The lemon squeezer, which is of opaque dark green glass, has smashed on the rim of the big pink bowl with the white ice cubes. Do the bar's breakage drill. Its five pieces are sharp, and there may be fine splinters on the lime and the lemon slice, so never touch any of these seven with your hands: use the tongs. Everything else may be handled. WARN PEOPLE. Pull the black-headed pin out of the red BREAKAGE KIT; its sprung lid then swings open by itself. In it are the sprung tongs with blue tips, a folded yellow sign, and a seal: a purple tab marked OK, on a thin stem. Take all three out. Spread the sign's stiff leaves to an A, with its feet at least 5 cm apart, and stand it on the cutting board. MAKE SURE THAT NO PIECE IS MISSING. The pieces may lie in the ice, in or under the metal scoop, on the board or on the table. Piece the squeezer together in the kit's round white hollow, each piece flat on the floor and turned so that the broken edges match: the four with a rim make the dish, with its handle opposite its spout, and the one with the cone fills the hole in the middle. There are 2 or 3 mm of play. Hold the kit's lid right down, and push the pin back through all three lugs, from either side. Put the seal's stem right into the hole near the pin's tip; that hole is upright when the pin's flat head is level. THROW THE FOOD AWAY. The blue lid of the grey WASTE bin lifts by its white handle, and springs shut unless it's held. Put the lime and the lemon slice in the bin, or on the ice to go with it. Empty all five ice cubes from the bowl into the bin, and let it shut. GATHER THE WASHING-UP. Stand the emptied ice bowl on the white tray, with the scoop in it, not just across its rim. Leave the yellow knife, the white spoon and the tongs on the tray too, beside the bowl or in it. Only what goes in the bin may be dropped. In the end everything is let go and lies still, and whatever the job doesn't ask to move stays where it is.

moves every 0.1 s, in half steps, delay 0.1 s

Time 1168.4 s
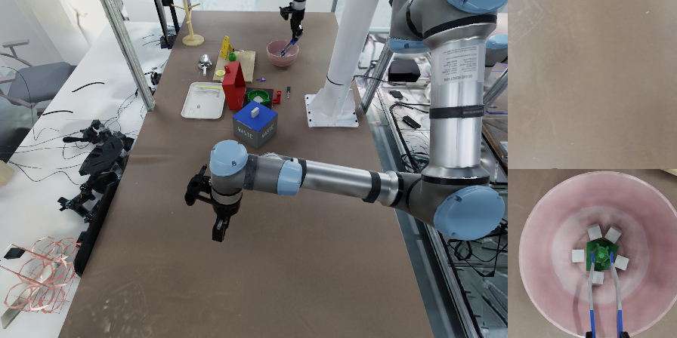C554 R562714653500600500469500595029 L481683332489599495523507597087

R498508498
R498508498
R498508498
R498508496
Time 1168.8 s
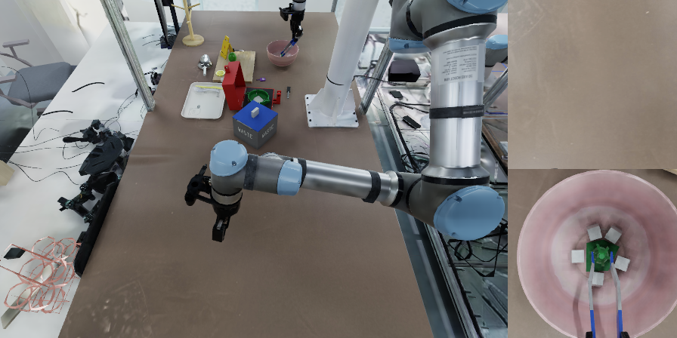C554 R562715653500600500469500595029 L481683332489599495523507597087

R498508496
R498508496
R498508496
R498508496
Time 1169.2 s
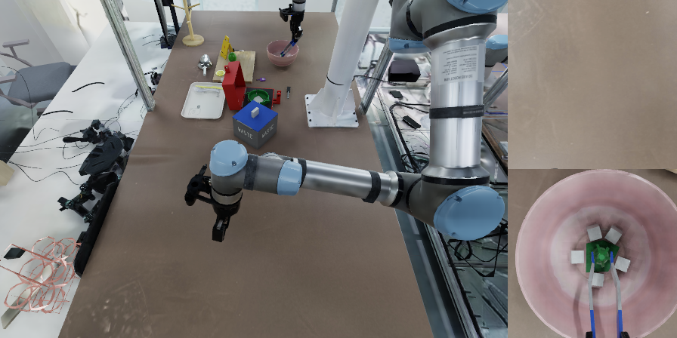C554 R562716653500600500469500595029 L481683332489599495523507597087

R498506496
R498504496
R498502498
R500502498
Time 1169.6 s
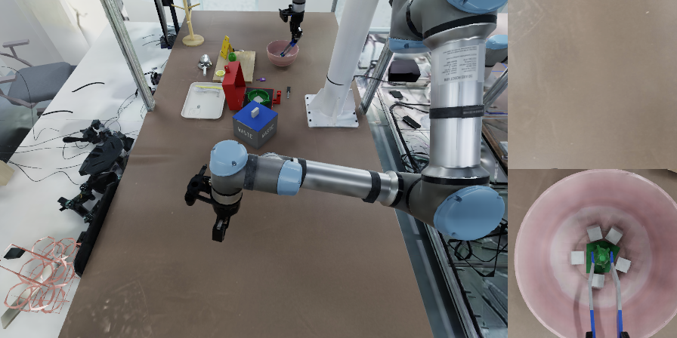C554 R561716653500600500469500595029 L481683332489599495523507597087

hold
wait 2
R500500498500500500472
R500500498500500500472
R500500498500500500472
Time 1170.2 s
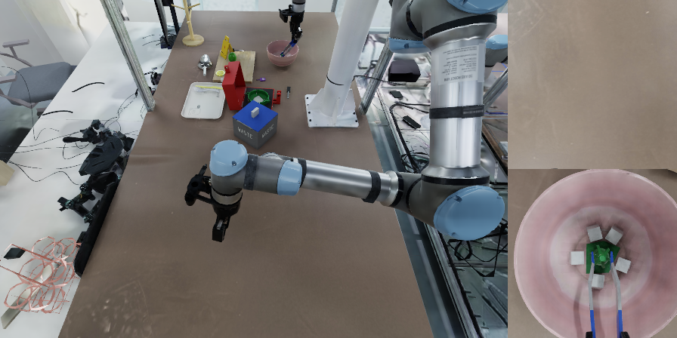C554 R561716653500600500469500595028 L481683332489599495523507597087

hold
R500500498500500500477
R500500498500500500477
R500500500500500500477
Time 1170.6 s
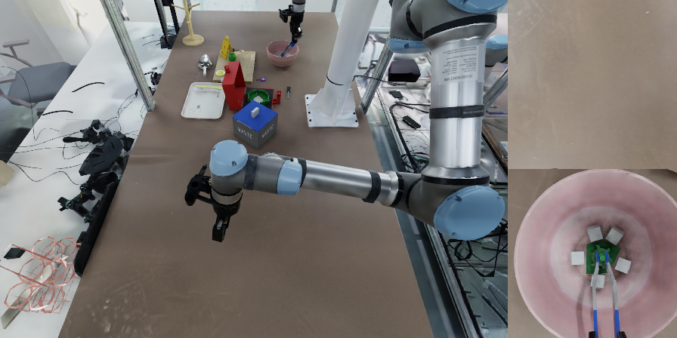C554 R561717653500600500469500595023 L481683332489599495523507597087

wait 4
R500488500
R500476500
R500464500
R500456502
R500452502
R500460502
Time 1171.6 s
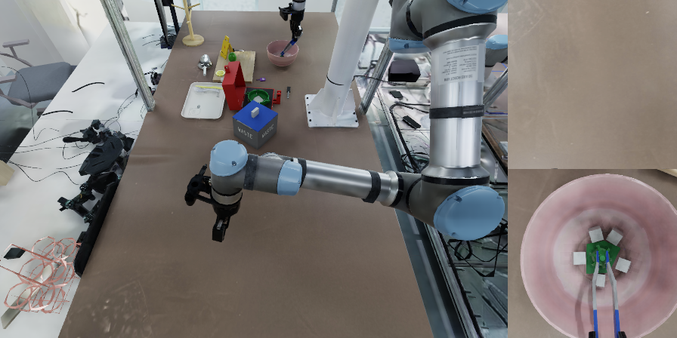C554 R561713653500600500469500595023 L481683332489599495523507597087

R500462502
R500464502
R500472502
R500480502
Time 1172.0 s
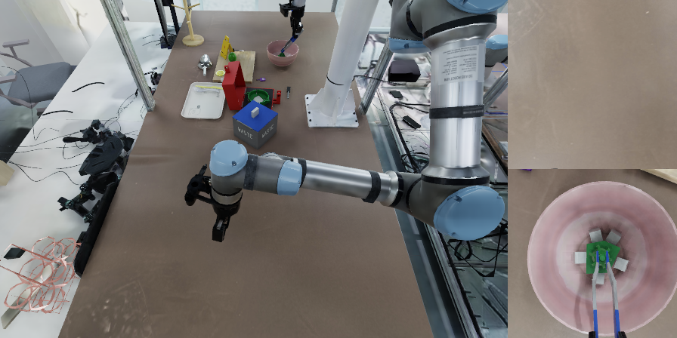C554 R561708653500600500469500595023 L481683332489599495523507597087

R500488502
R500494504
R500496504
hold
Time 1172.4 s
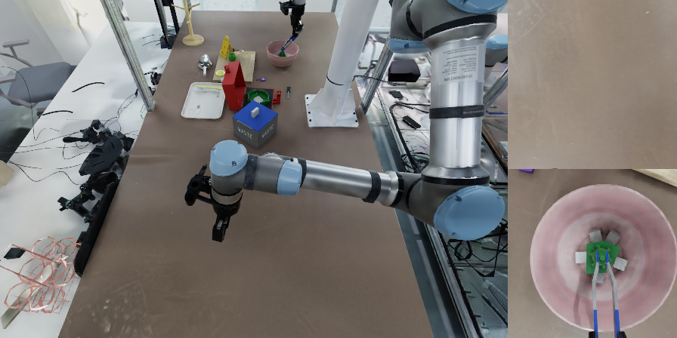C554 R561706653500600500469500595023 L481683332489599495523507597087

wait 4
R498498494
R489484480500504500490
R479462461
R466432441500508500490
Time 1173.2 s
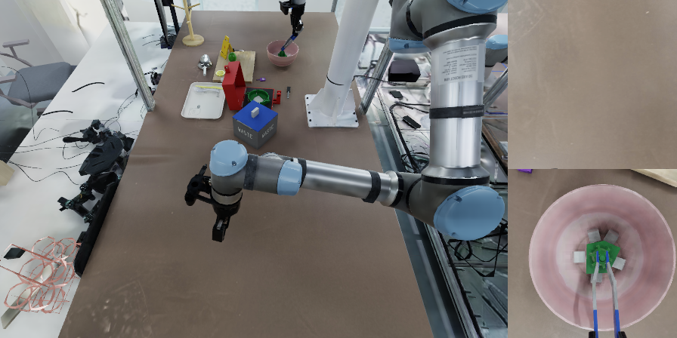C554 R561706653500600500470500595023 L481683332489599495523507597087

R458406431500510500490
R456388429500512500490
R460378435500512500490
R468384445498512500490
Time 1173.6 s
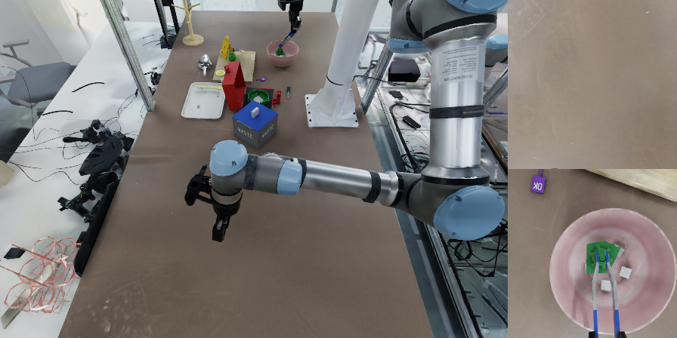C554 R556696645500600501473500596023 L481683332489599495523507597087

R477406461498508500490
R487434474498506500490
R494460484
R496478492
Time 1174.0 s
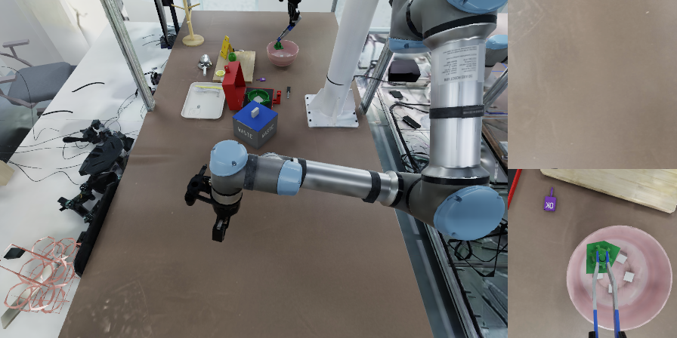C554 R553684640500600500477500597023 L481683332489599495523507597087

R498490494
R498494496
R500498496
R500498498
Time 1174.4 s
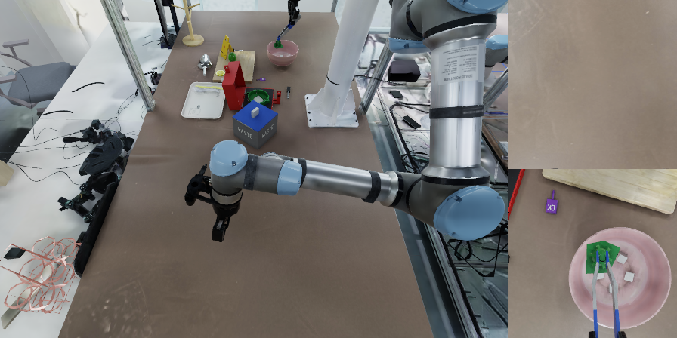C554 R553683640500600500478500597023 L481683332489599495523507597087

hold
R498502492
R491508476500506500490
R483516453500514500490
R472526425500522500490
R465530395500530500490
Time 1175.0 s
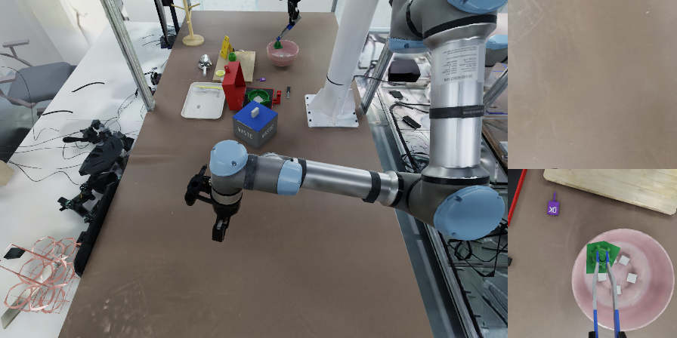C554 R552683637500600500480500598023 L481683332489599495523507597087

R460530367500536500490
R461522345500540500490
R465512333500542500490
R471500331500542500490
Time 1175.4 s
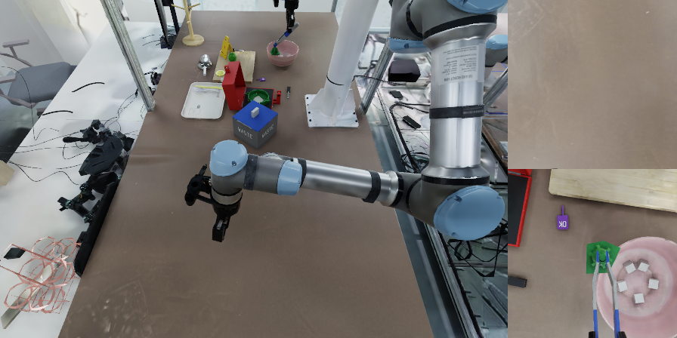C554 R547687623500600500494500600023 L481683332489599495523507597087

R479490341500538500490
R486484362500532500490
R491482394500524500490
R496486430500516500490
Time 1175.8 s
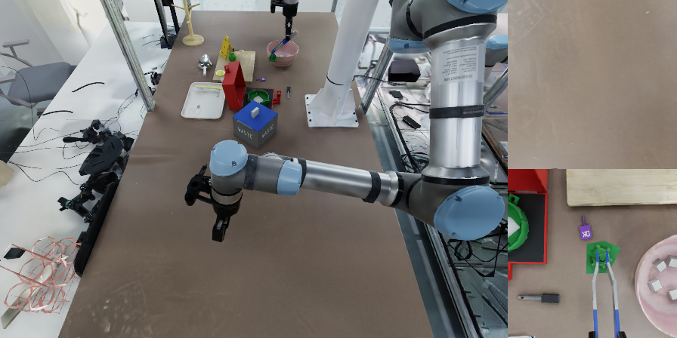C554 R544686604500600500510500600023 L481683332489599495523507597087

R499492458500510500490
R499496478
R500498488
R500500494
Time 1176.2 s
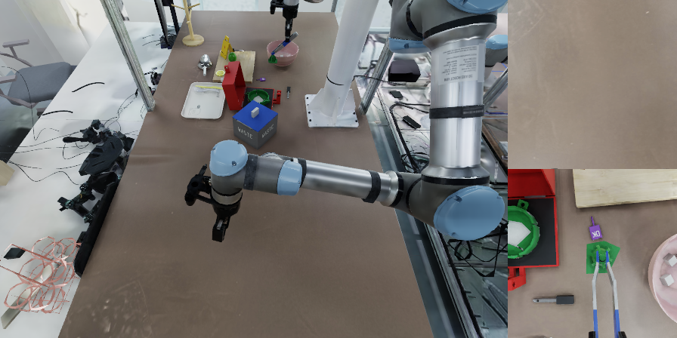C554 R544685598500600499515501599023 L481683332489599495523507597087

hold
hold
R496508486500502500490
R479528457500508500490
R457556411500518500490
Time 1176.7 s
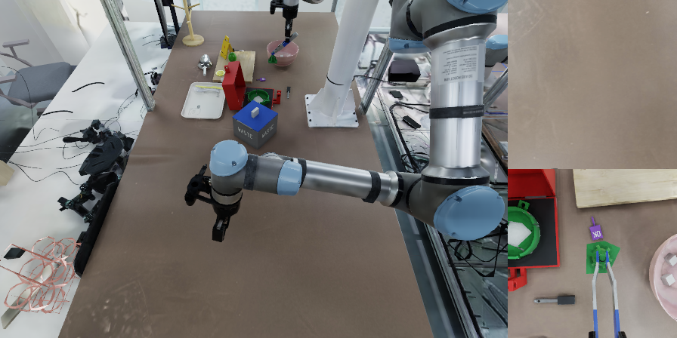C554 R544685597500600500516500599023 L481683332489599495523507597087

R434582360500530500490
R414600311500538500490
R401606275500546500490
R422582316500536500490
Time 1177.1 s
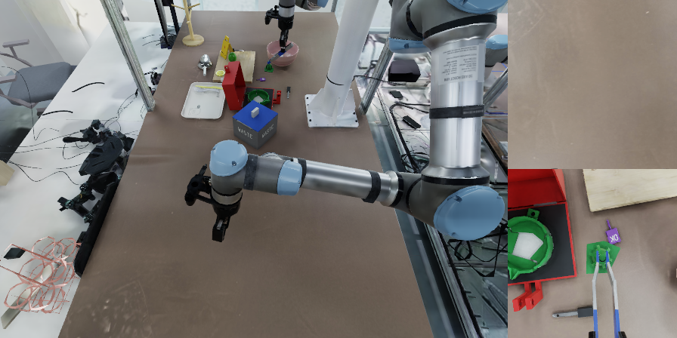C554 R537694583500600500526500596023 L481683332489599495523507597087

R422572306500538500490
R428560310500536500490
R432550318500534500490
R445536348500528500490
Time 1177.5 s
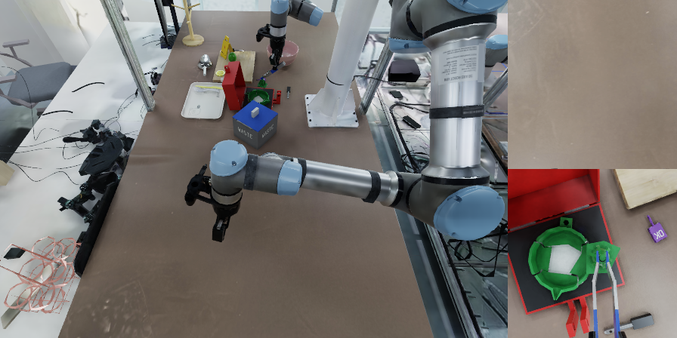C554 R527704559500600500542500591023 L481683332489599495523507597087

R463522393500520500490
R478512435500512500490
R489504464500506500490
R495502482
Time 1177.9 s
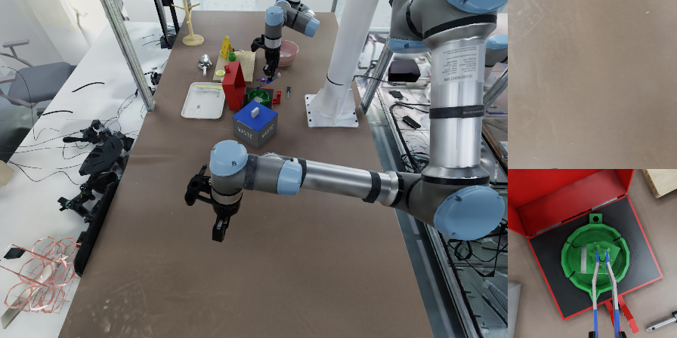C554 R521707545500600500550500586023 L481683332489599495523507597087

R500500490
R500500494
R502500494
R502498496
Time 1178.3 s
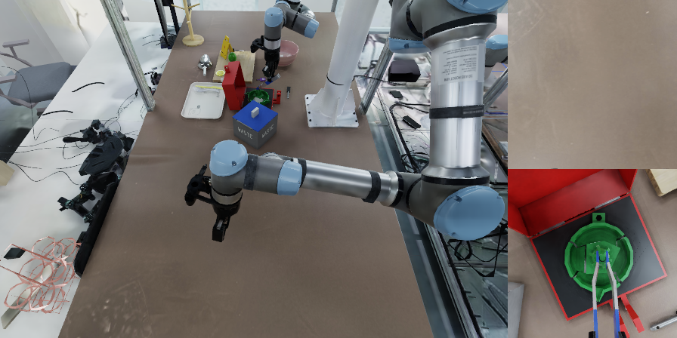C554 R521708544500600500551500586023 L481683332489599495523507597087

R502498496
R500498496
R500498496
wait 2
R500506498
R500512498
R500516498
R502518500
R502520502
R502520502
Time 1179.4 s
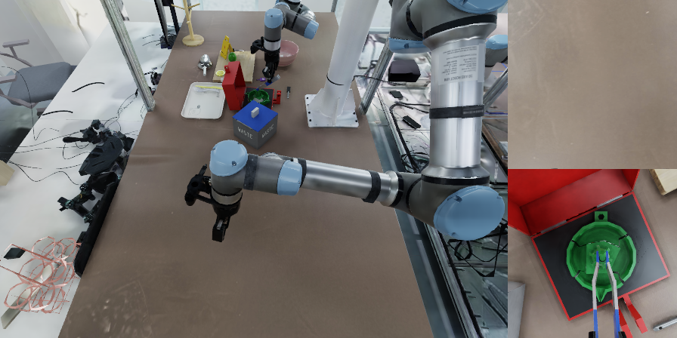C554 R521709543500600500551500586023 L481683332489599495523507597087

R502520502
R502516502
R500514502
R500514502
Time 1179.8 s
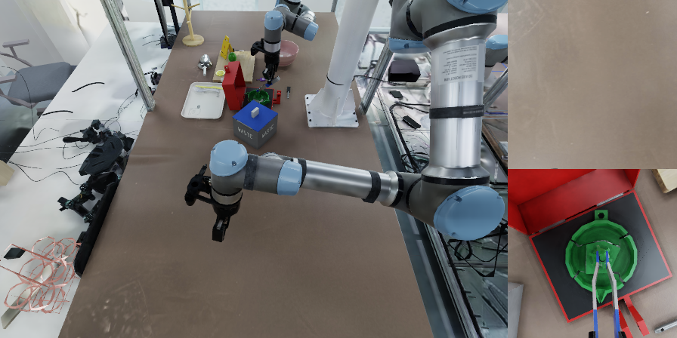C554 R521711543500600500551500586023 L481683332489599495523507597087

R500514502
R502514502
R502512502
R502512502
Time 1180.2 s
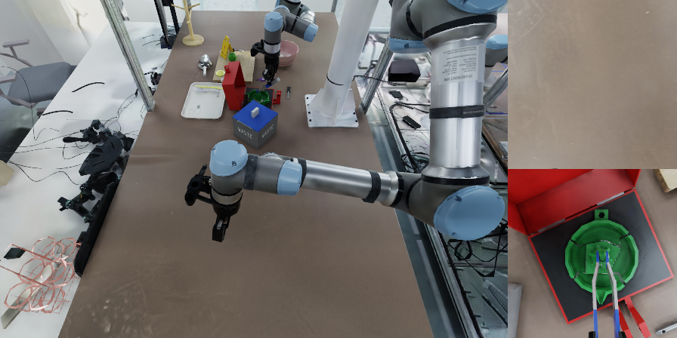C554 R521712543500600500551500586023 L481683332489599495523507597087

R502510502
R500510502
R500510502
R500512502
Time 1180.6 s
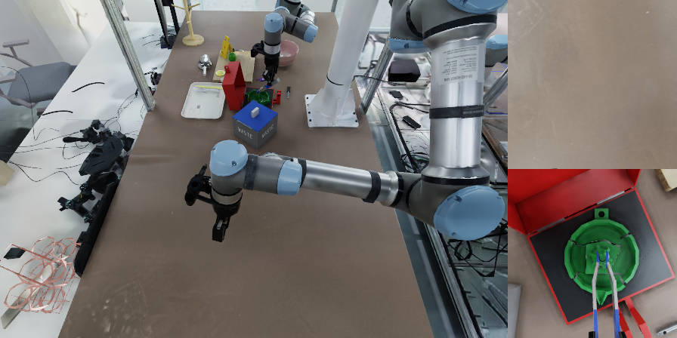C554 R521713543500600500551500586023 L481683332489599495523507597087

R500512502
R502510502
R502510502
R502508502
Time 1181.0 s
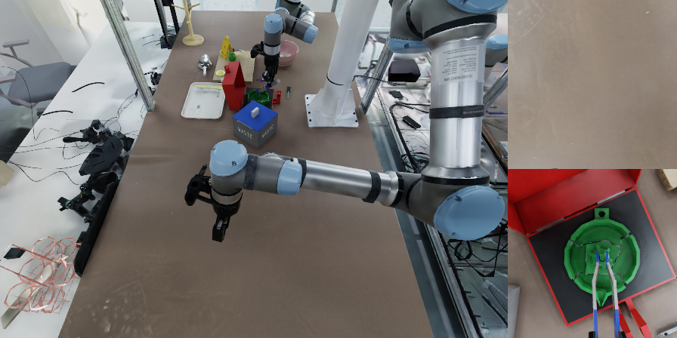C554 R521714543500600500551500586023 L481683332489599495523507597087

R502510502
R500508502
R500508502
R500506502
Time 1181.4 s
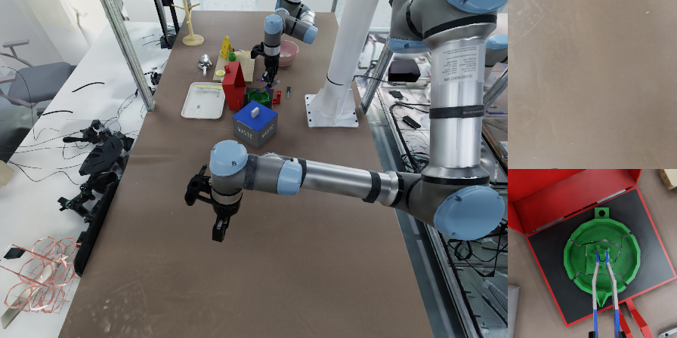C554 R521715543500600500551500586023 L481683332489599495523507597087

R502504502
R502502502
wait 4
R500502502500500500514
hold
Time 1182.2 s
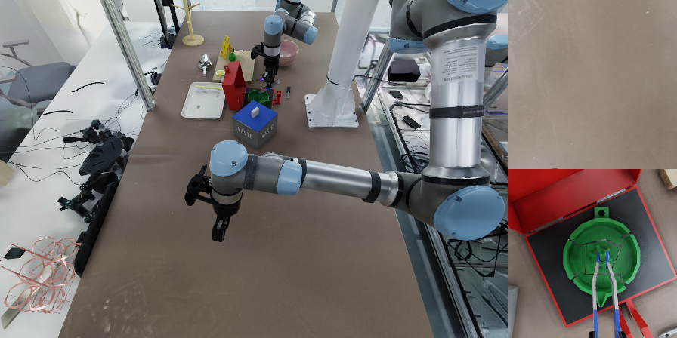C554 R521716543500600500551500586023 L481683332489599495523507597087

hold
hold
R500500500498500500496
R500500498498500500490
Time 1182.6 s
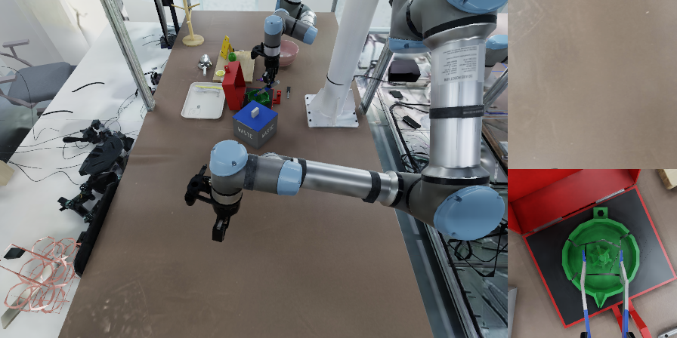C554 R521716543500600500551500586038 L481683332489599495523507597087

R500498498498500500490
R500498498500500500491
hold
hold
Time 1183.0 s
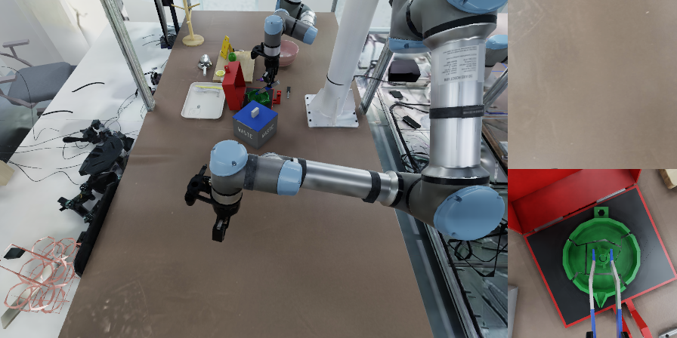C554 R521716543500600500551500586028 L481683332489599495523507597087

hold
hold
hold
hold
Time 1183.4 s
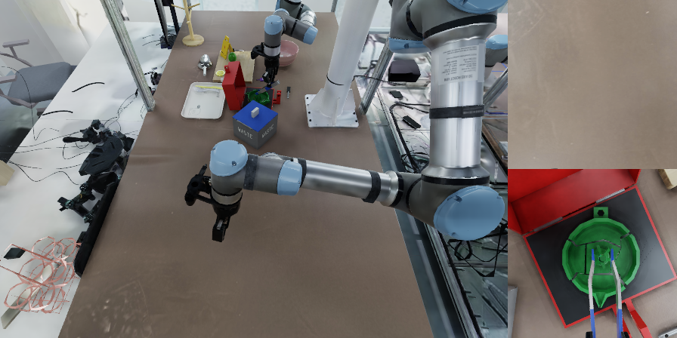C554 R521716543500600500551500586028 L481683332489599495523507597087

hold
R500490500
R500478502
R500468502
R500458500
R498454502
R498460502
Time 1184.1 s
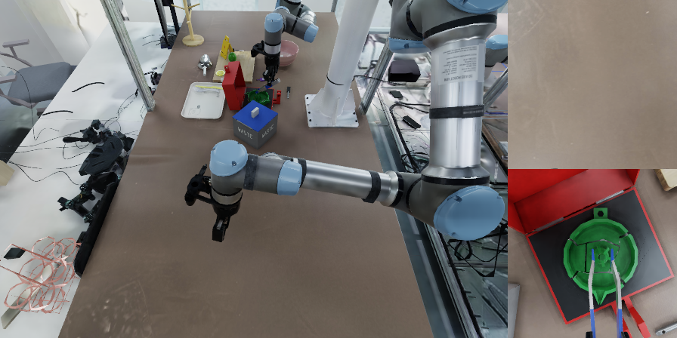C554 R521712543500600500551500586028 L481683332489599495523507597087

R498470502
R498482500
R498490500
R498494500
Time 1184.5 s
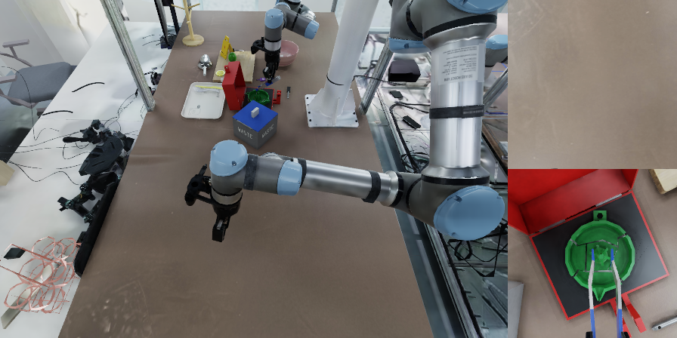C554 R521709543500600500551500586028 L481683332489599495523507597087

R498496500
R498496502
R498498502
hold
hold
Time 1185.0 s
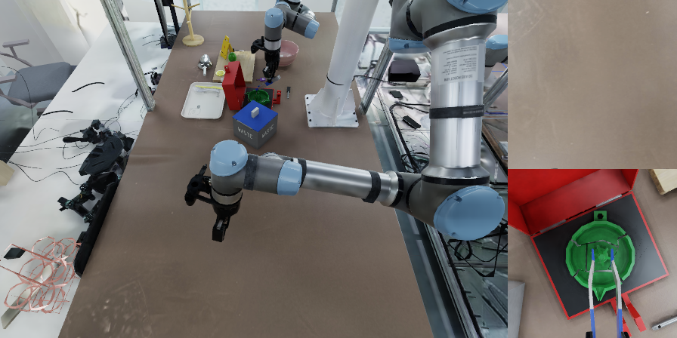C554 R521708543500600500551500586028 L481683332489599495523507597087

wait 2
R493500520500496500500
R478498573500484502500
R464492639500470506500
R454480705502456510500
R453466746502448512500
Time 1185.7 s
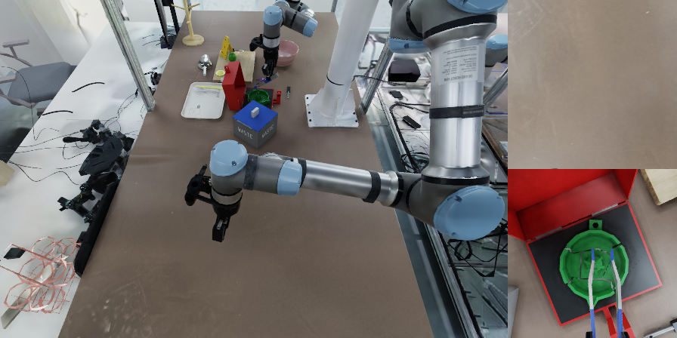C554 R519708551499600500546500589028 L481683332489599495523507597087

R466470699502458510500
R476462689502460508500
R486466646502468506500
R493474602502478504500
